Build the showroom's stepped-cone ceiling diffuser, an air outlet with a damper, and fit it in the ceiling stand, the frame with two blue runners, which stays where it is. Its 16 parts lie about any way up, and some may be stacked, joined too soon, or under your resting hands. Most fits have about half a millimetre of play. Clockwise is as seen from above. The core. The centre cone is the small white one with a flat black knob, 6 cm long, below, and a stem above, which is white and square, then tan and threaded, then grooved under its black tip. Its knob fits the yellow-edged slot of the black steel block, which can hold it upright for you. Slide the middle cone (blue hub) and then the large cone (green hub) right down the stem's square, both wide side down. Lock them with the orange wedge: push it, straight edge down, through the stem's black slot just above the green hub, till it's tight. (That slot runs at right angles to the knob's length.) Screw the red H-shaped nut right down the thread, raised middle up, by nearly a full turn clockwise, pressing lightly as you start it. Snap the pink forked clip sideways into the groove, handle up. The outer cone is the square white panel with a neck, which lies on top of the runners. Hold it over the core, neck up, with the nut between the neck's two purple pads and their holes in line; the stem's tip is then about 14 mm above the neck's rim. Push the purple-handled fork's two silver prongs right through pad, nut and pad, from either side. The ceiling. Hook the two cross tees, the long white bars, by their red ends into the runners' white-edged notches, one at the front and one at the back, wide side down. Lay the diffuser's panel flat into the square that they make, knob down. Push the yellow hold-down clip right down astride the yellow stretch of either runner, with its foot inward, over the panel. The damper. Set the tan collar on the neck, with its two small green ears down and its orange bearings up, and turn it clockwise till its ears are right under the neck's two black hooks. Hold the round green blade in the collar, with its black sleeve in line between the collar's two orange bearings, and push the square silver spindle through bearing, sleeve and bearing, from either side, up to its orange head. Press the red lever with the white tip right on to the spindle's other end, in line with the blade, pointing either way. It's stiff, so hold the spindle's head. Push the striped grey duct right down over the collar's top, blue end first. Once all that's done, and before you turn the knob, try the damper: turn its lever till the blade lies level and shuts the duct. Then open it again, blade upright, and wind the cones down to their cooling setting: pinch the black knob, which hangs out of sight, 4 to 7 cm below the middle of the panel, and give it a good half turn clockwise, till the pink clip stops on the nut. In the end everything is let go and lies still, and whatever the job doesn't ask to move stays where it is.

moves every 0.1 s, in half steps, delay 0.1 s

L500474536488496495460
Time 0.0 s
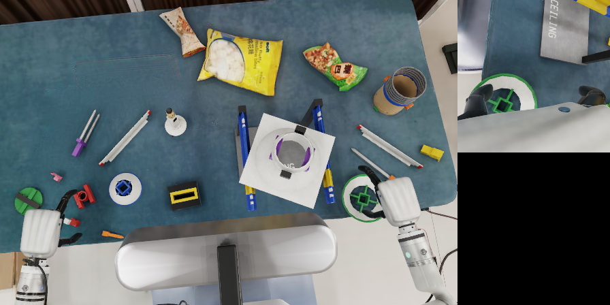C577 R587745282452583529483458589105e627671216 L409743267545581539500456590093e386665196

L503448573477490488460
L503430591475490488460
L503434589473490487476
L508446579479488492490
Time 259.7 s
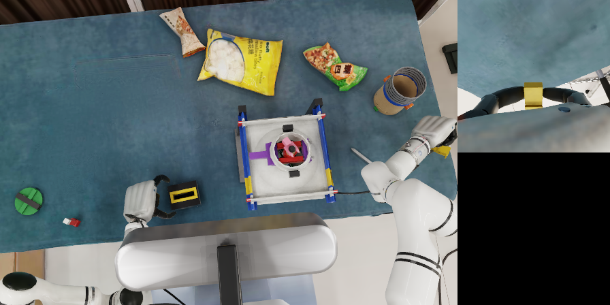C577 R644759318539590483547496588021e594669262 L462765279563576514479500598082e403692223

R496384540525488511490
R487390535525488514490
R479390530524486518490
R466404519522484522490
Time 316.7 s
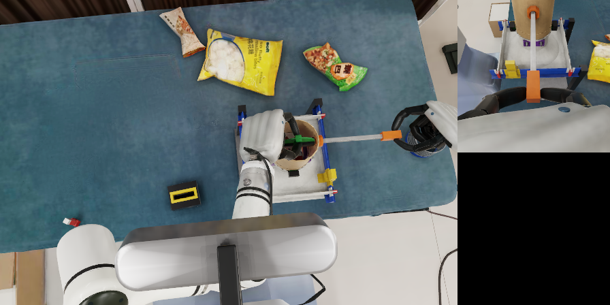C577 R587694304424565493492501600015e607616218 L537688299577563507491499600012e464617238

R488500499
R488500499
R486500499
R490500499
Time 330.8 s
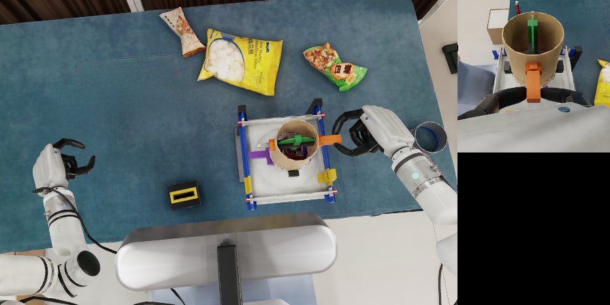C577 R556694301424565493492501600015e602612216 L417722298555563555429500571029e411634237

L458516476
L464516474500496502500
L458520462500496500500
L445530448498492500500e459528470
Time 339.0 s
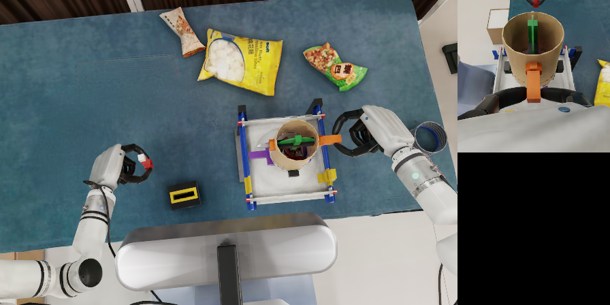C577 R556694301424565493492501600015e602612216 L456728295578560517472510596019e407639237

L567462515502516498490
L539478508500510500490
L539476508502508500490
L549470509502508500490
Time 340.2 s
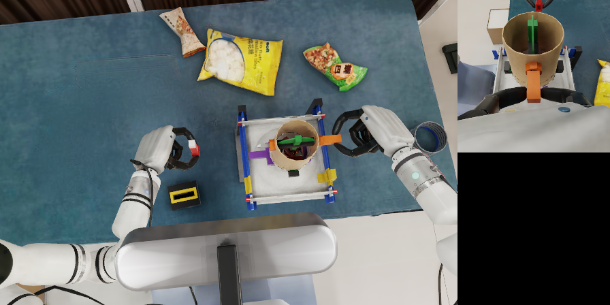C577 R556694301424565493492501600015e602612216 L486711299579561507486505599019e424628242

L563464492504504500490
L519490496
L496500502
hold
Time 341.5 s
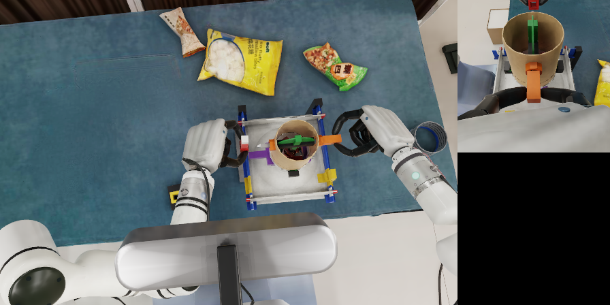C577 R556694301424565493492501600015e602612216 L511694298577563510489498599019e446618242

L514500499
L516500500
L510500499
L506500499
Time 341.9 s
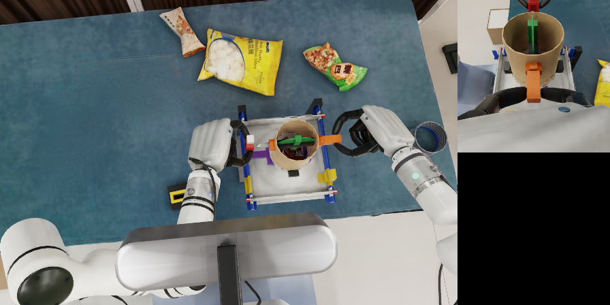C577 R556694301424565493492501600015e602612216 L513694298577563510489498599019e448618242

hold
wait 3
L504502500
L508502501500498502490
L510500499
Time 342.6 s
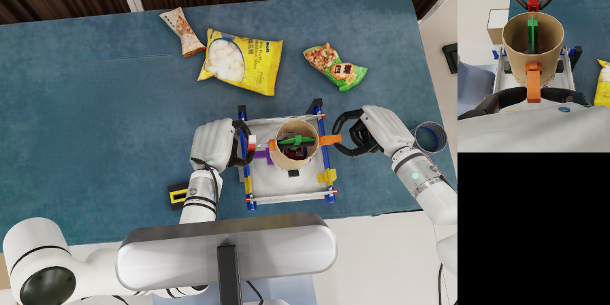C577 R556694301424565493492501600015e602612216 L514694298576564511488498599019e449619242

L512500499
L512500501
L512500501
L512500501
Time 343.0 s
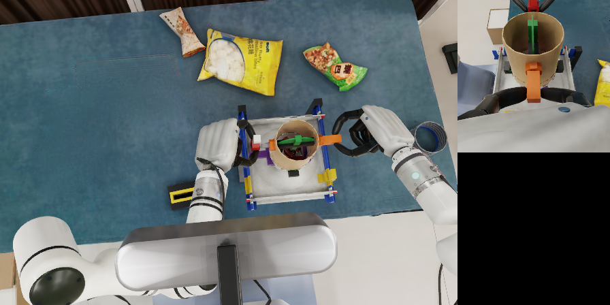C577 R556694301424565493492501600015e602612216 L516694298576564511488498599019e451619242

L512500501
L512498501
L512498501
L508498501
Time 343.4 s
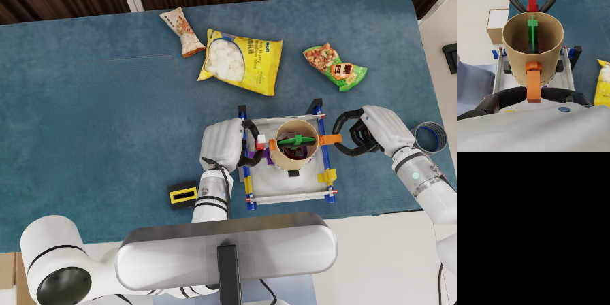C577 R557694301424565493492501600015e602612216 L518695298576564511488498599019e453619242

L504498500
hold
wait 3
R496500498 L504498500
R494500497 L506498501
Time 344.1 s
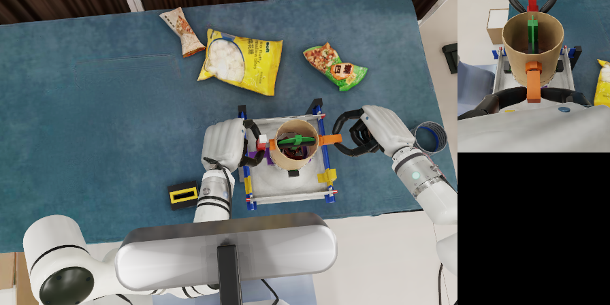C577 R557694301424565493492501600015e602612216 L519695298576564511488498599019e453619243

R494500499 L508498501
R492500499 L510498501
R492500497 L506498499
R494500497 L504498498
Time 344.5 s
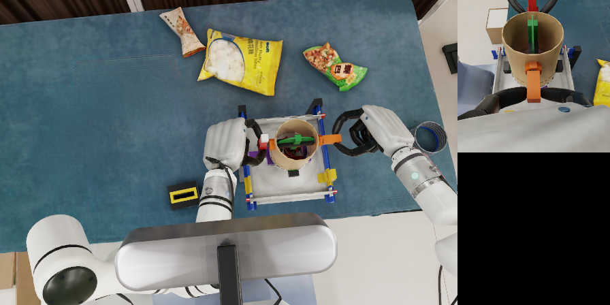C577 R556694301424565494493501600015e602612216 L520695298576564511488498599019e454620243

R494500499
R496500500
R496500500
R496500498
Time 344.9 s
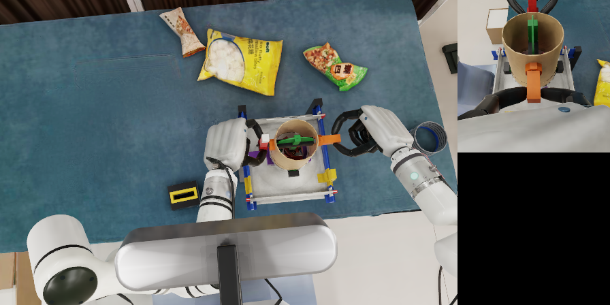C577 R556694301424565494493501600015e602612216 L520695298576564511488498599019e455620243

R496500498
R496500500
R496500500 L504500500
R496500498 L506500501
R496500498 L508500501
R494500499 L508500501
R494500499 L504500500
R494500497
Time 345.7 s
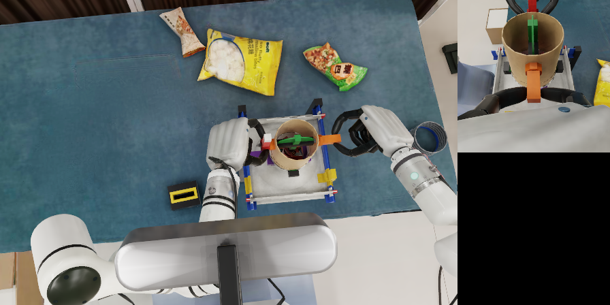C577 R556694301425565494493501600015e602612216 L521695298576564511487498599019e455620243

R494498497
R494498497
R494500497
R494500499
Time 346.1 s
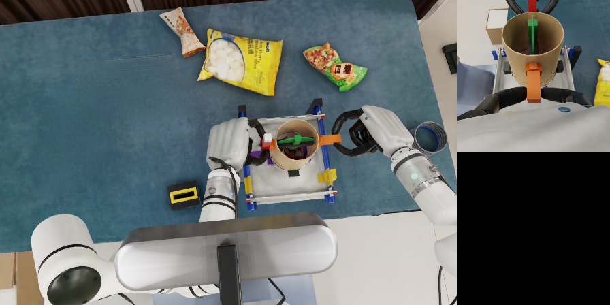C577 R556694301425565494493501600015e602612216 L521695298576564511487498599019e455620243

R494498499
R494498497
R492498497 L504500498
R490498497 L506500497
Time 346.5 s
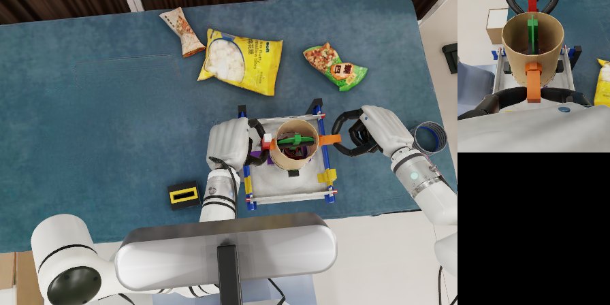C577 R556694301425565494493502600015e602612216 L521695298576564511487498599019e455620243

R488498497 L508500497
R488498497 L510498497
R488498497 L510498497
R488498497 L511498495
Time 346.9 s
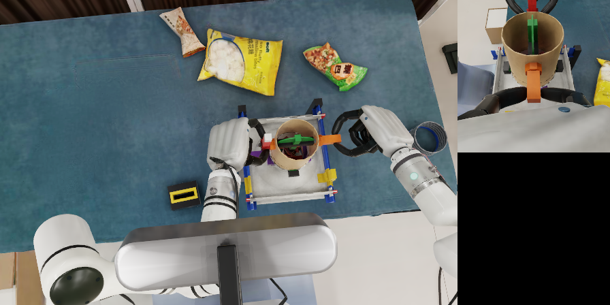C577 R556694301425566494493501600015e602612216 L521695298576564512487498599018e456620243

R486498497 L511498495
R486498497 L511498495
R488498497 L511498495
R488498497 L511498495
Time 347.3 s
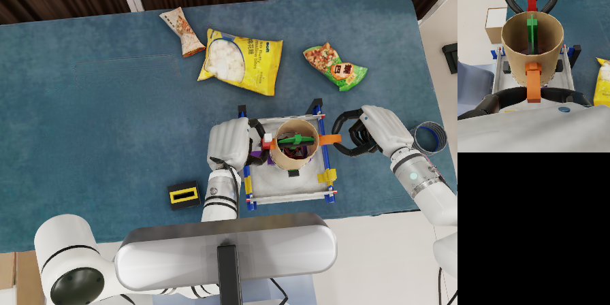C577 R556694301425566494494501600015e602612216 L521695298575564512486498599018e456620243

R486498497 L511498495
R486498497 L511500495
R492498497 L504500498
R498498498500500500491 L500500500500500500490
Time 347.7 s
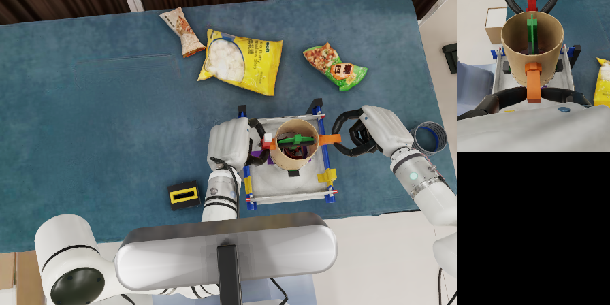C577 R556695301425566494494502600015e602612216 L521695298576564512487497599018e456620243

R502500500 L496500500
R500500500500500500514 L496500500500500500514
L498500500500500500505
hold
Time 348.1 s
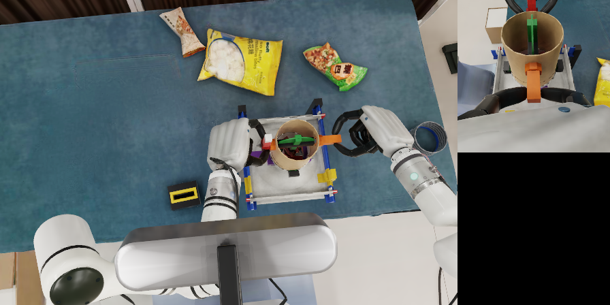C577 R556694301425566494493501600017e602612216 L521694298576564512487497599019e456620243

R500500500500500500494 L496500502
R500500502500500500494 L496500502
L496502502
L496502502
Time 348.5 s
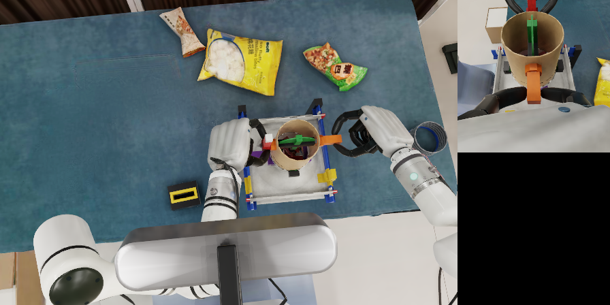C577 R556694301425566494493502600017e602612216 L521694298576564511487497599019e456620242

L496502502
L496502502
R504498500500500500518 L494500501500498500517
R504496500500500500518 L492498501500498500517
R504498500500500500509 L492500501500498502510
L492504501500498502505
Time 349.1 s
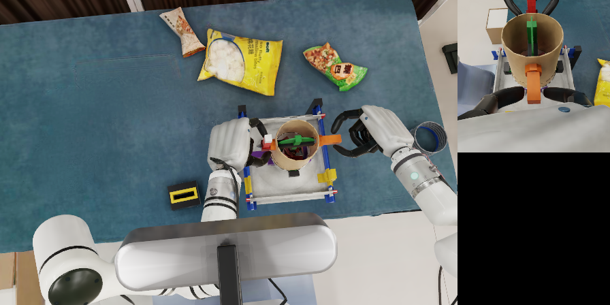C577 R556694301425565494493502600024e602612216 L521694298576564512487497599028e456620242

L494504501
L494504501
L494506499
L494506499
L494506501
L494506501
L494506499
L492506499
L492506499
L494506501
L494504501
L492504501
L492506501
L494506499
L494506499
L492506501
L492506501
L494506499
L494506499
L492506501
L492506501
L494506501
L492506501
R522482502500500498540 L470490497
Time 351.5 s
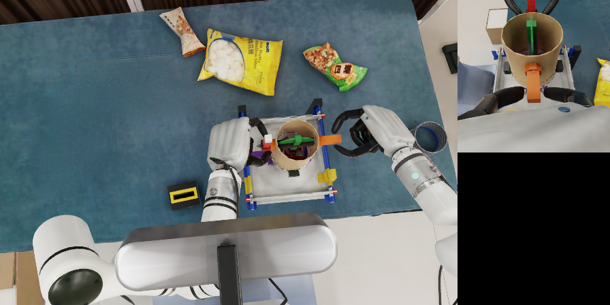C577 R557693301424564494494502600033e601611215 L521693298576564512487497599029e453618241

R544462504500500498540 L446476493
R563488508503508490540 L450476497499498492500
R567520509503516488540 L466486499500498480500
R555522509498520500531 L476498500500500482500
